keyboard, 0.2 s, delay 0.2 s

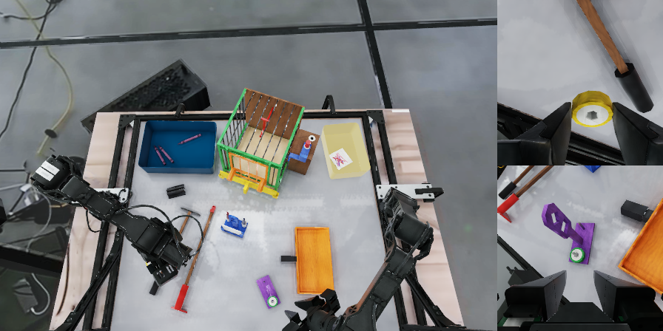R 111 947 -20, -57 77 29, 76 36 54, 36. L -301 955 109, -27 94 -21, 60 -1 -80, 29. Camera 1026, -1 92 40, 100 1 0

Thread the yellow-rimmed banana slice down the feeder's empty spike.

R> x1 L> d53 r5 s8 q15 x29
